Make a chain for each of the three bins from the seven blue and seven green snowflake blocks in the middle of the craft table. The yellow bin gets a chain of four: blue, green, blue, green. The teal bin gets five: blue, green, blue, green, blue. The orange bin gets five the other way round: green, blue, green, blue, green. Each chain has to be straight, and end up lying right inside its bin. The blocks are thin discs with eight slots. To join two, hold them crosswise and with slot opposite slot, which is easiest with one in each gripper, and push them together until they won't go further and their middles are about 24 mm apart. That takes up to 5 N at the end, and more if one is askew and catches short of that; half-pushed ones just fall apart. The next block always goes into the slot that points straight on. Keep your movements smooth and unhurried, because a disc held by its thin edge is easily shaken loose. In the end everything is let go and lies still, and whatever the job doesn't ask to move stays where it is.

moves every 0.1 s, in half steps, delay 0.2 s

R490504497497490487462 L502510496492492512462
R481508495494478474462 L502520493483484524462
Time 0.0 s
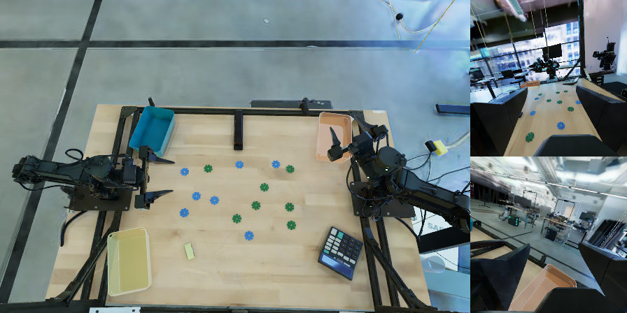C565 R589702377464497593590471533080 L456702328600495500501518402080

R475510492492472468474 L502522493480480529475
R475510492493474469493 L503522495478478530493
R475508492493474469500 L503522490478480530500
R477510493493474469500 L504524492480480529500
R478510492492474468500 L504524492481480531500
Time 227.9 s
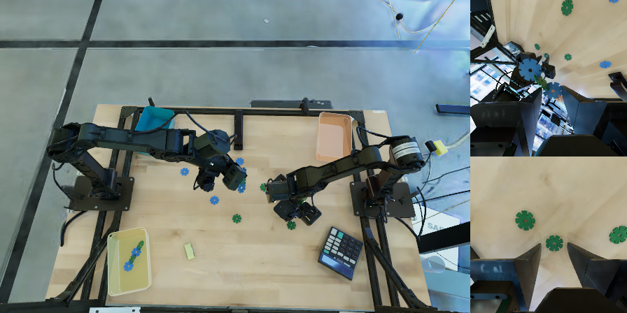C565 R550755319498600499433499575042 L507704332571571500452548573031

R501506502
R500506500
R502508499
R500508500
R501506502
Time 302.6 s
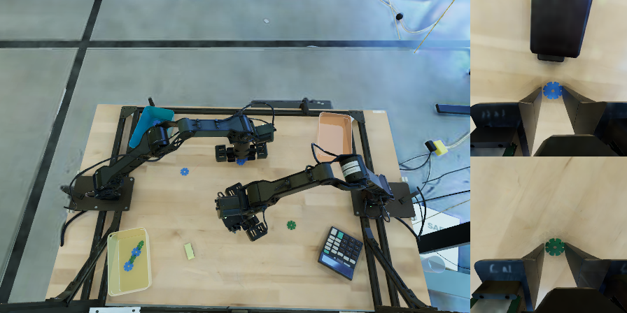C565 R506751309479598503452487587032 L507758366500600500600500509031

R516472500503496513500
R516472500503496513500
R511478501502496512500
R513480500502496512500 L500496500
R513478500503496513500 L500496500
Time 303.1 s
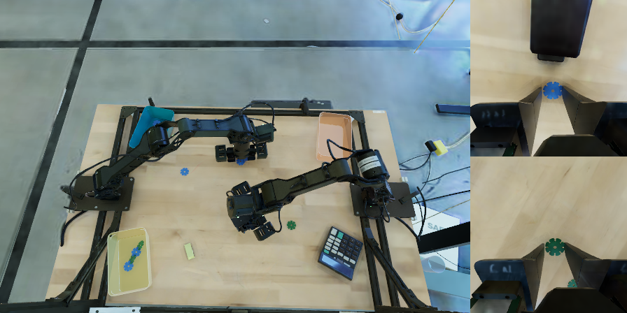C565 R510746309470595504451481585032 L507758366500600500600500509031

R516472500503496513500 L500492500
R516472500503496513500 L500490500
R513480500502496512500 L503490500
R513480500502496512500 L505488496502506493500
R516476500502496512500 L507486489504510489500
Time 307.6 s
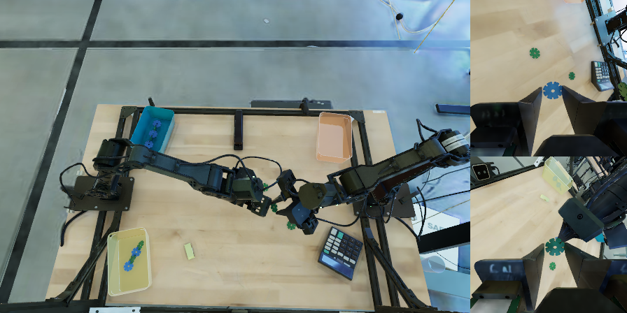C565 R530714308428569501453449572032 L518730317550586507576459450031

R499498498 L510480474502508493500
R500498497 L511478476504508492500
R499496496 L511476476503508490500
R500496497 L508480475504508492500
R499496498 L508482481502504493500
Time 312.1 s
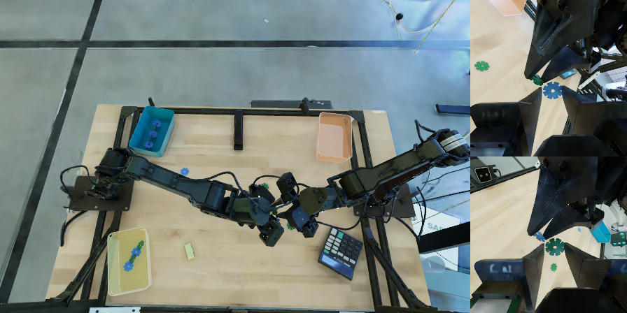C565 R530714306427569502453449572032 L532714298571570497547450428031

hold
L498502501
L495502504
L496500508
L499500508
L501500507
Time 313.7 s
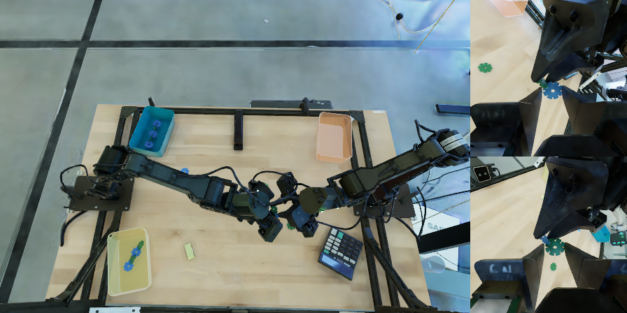C565 R530714306427569502454449572032 L531714300571571496546449427031

L503500513
L501500514
L502498512
L500498510
L502498509
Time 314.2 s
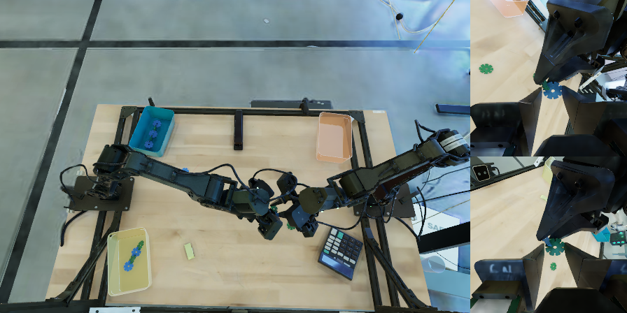C565 R530714306428569503454448572032 L531714302571571495546449427031

L502500509
L503498507
L501500507
L502498509
L502500509
L502500509
R499500508500500500514 L502500509
R500500513500500500511 L501498507
R506496511500500500506 L502498506
R511494507
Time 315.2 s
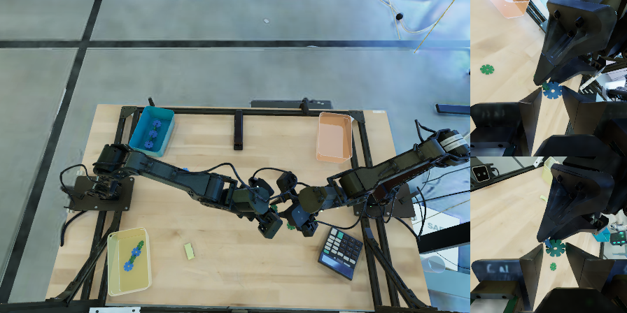C565 R530714307427569501453449572042 L532714304571571497547450428031

R524478501
R538466503
R550452501
R557448501
R537466501
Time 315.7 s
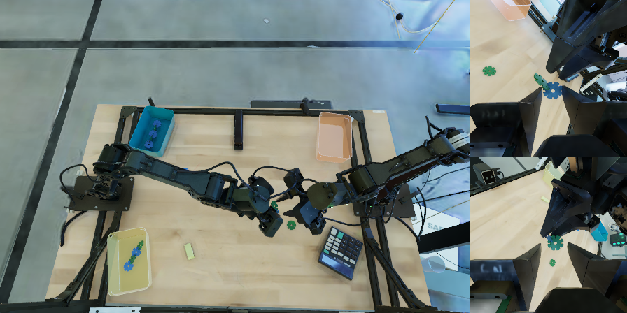C565 R537707307427569501453449572042 L532714304571570497547450428031

R512488503
hold
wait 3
R501500502504498499500 L500500500534532498500
R500502500507494499500 L500500500567562498500
R498500501508492501500 L500500500583578498500
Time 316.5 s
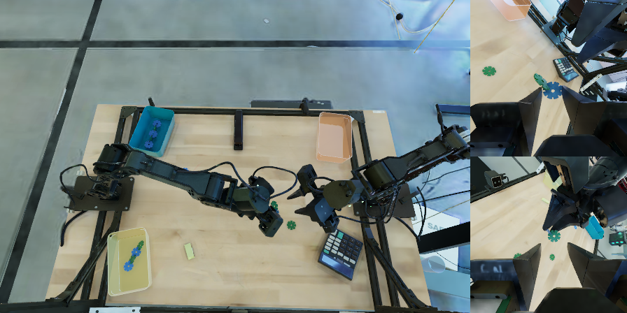C565 R541702307427569502453448572042 L532714304571570497543454422031

R500502500509492498500 L500500500582576496500
R500502500509492498500 L500500500582576496500
R500500500509492498500 L497502500582576496500
R500502500510492500500 L497500500582576496500
R500500500510492500500 L499502498583576498500
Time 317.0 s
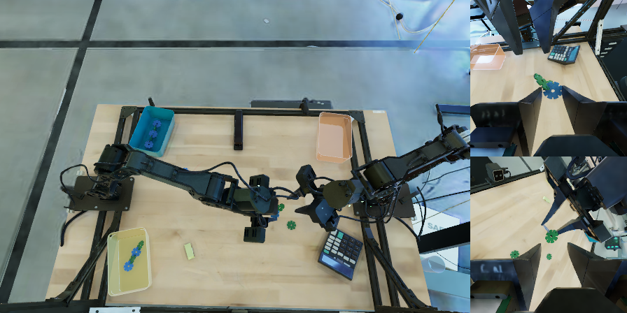C565 R541702307427569502448443564042 L532714303570571497476521405031

R500502500509490498500 L500498500583576498500
R500500500507490499500 L500498500582578496500
R500500500508492501500 L500500500580576498500
R502500499510492500500 L500500500582576496500
R500502500510492500500 L500500500582576496500
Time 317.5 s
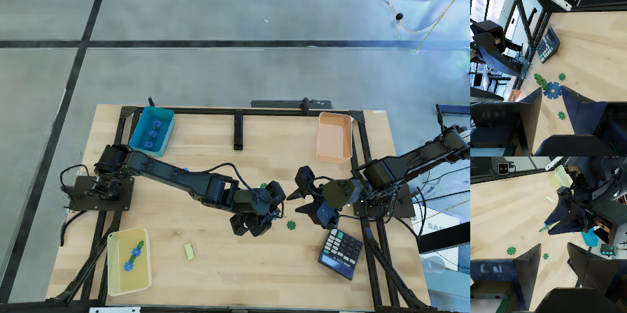C565 R541703307427569501443439556042 L532714303570572498430567474031

R500500500510492500500 L499502498583576498500
R500500500510492500500 L500500500582576496500
R500502500509492498500 L498498501582576496500
R500500500504494499500 L499500498550546498500
L499500498516516500500
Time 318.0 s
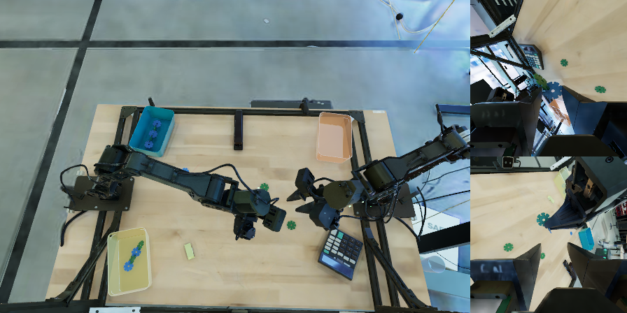C565 R542703307427569502440435547042 L531714303570571499447553566031

hold
hold
hold
hold
L493500508
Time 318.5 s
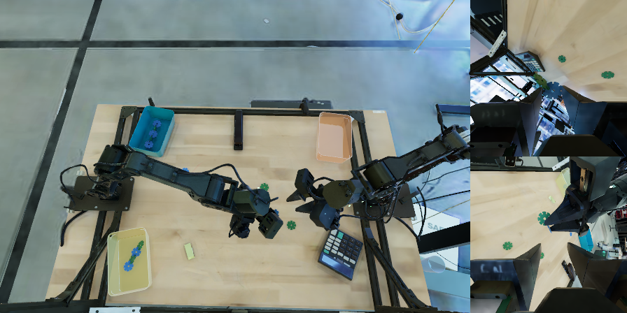C565 R542703307428569501439435545042 L531714303570571499452548573031

L478494523
L454492545
L432490559
L416496567
L407502567
L408510561
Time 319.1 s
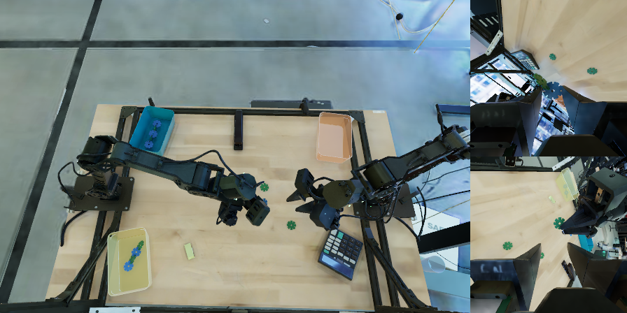C565 R542703307428569501439435545042 L519712314570571499451549573031

L415516550
L429516536
L455512521502500499500
L482504507
L496500501
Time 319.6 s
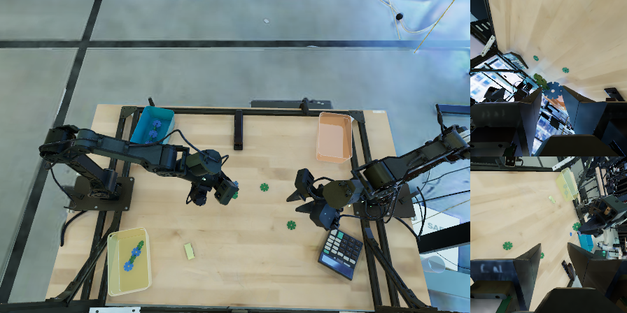C565 R542703307428569501439435545042 L500714326570571499452549573031

hold
hold
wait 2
R499512498501500494500
R494546492501498482500
R493590488504496463500
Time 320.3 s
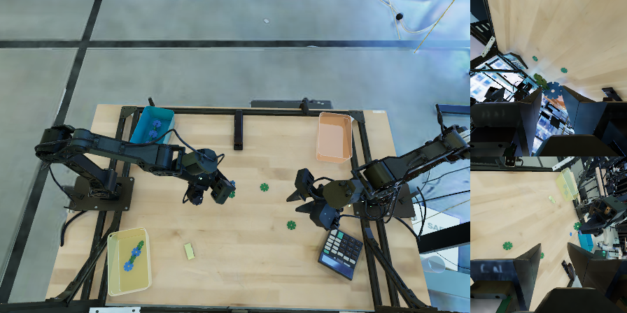C565 R542703307428570501438435545042 L499714326571571499452549573031

R499626483504494448500
R510644484503494439500
R524652488499496434500
R536646494499500434500
R543626496498502440500
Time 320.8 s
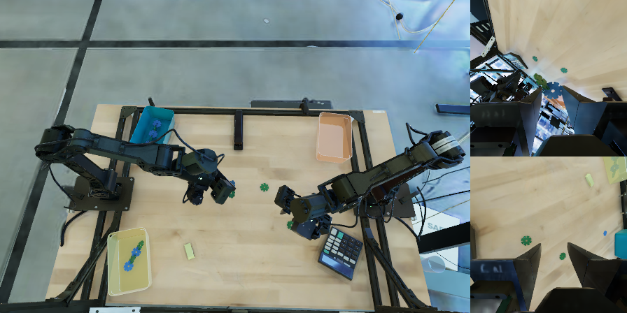C565 R543734304465594501415468542042 L499714326571571499452549573031

R542596498498502453500
R527558499498502471500
R512524498498500488500
R501506502
hold
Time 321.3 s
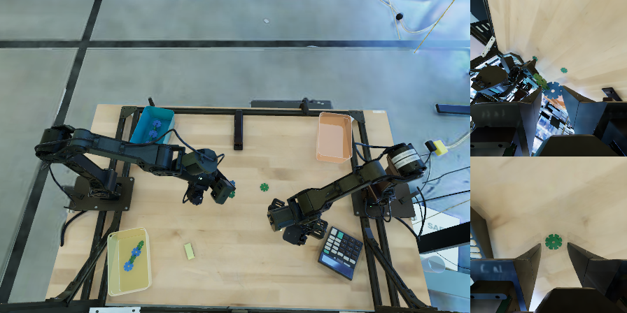C565 R551754303498600499410499543042 L499714326571571499452549573031

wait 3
R502504499
R500506497
R499508498
R499508498
R500506500
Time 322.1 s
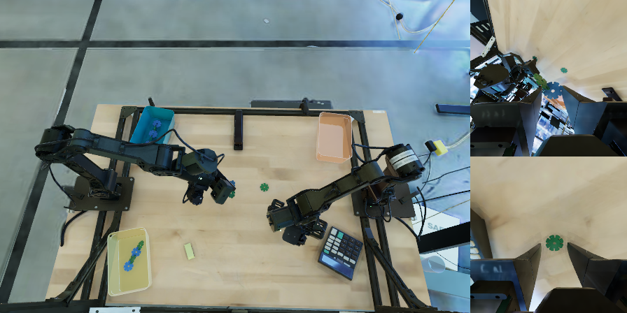C565 R551755303499600499410499543042 L499714326571571499452549573031

R500506500
R500508500
R500508500
R500506500
R500506500
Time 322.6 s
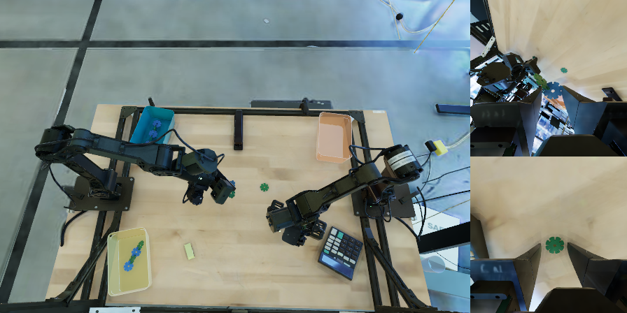C565 R551757303499600499410499543042 L499714326571571499452549573031

R500506500
R500506500
hold
hold
hold
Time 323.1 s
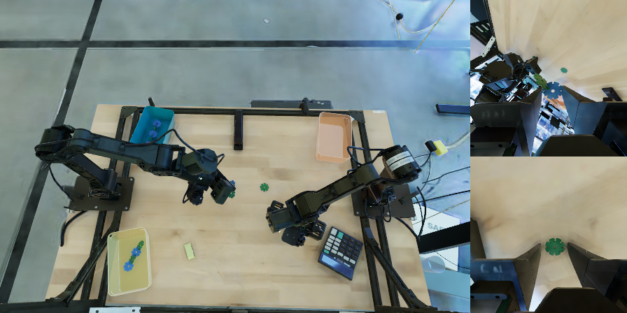C565 R551758303499600499410499543042 L499714326571571499452549573031

hold
hold
R500502500500500500493
R500502500501500502493
R501502502500500500491
R501504502500500500494
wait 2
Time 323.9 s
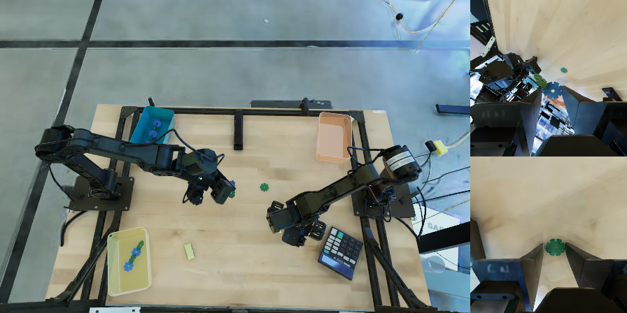C565 R551758303498600499410499543032 L499714326571571499452549573031

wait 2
R501502502502500499494
R501502502502500499494
R500502500500500500494
R501502502500500500504
hold
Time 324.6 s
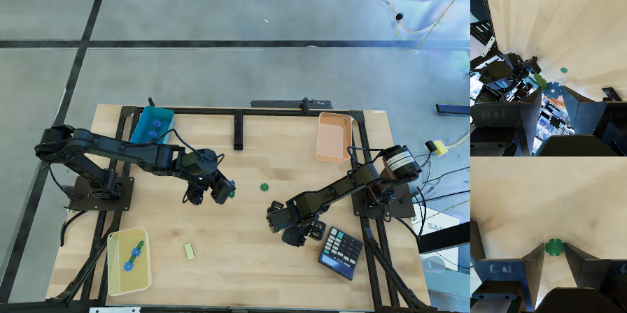C565 R551758303498600499410499543032 L499714326571571499452549573031

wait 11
R501496502
R501488502
R489480512499506511500
R475474523496512527500
R454458542495514532500
R441444555495514532500
R430434563496514534500
R426432564496514534500
